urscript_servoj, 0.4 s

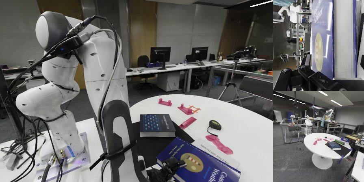R joints -46 35 -18 -135 123 100 101, 419 -405 93, 97 -9 -20, -21 -5 -98, 86. Camera 130 -607 563, 41 84 -36, 89 -45 -3
servoj([-0.7954, 0.6154, -0.3063, -2.3513, 2.1504, 1.7429, 1.7656])
rq_move(1)

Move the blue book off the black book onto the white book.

servoj([-0.8592, 0.5706, -0.3718, -2.4385, 2.0284, 1.6687, 1.7382])
